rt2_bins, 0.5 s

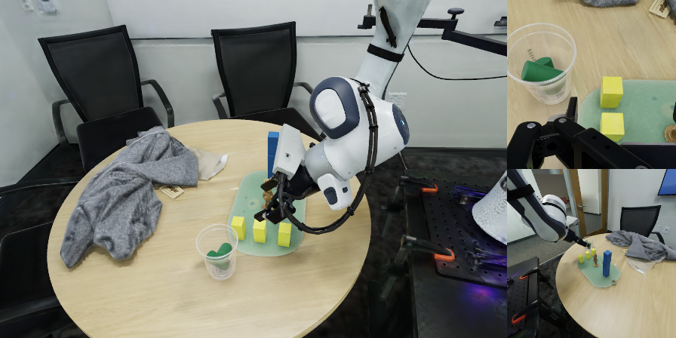R 540 103 142, 72 4 -69, 9 -99 4, 88. Camera 405 574 651, 23 -73 -64, -96 -27 -3

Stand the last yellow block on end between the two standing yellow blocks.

0 128 128 128 128 128 128 0
